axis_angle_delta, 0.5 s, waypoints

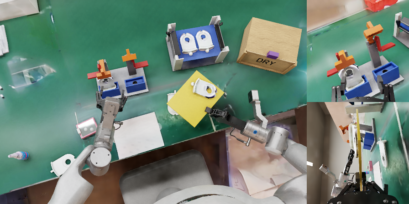R 297 -213 83, 70 71 0, -1 1 -100, 4. L 458 88 126, 86 -36 -36, -44 -88 -19, 65. Camera 173 37 1036, 22 -8 -97, -33 -94 0

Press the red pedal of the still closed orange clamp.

right position: 0.1 0.0 0.0; rotation: -0.57 -0.78 -0.26 0.1; gripper: 0.0
left position: 0.9 1.0 -0.5; rotation: -0.57 -0.41 0.71 15.9; gripper: 6.5
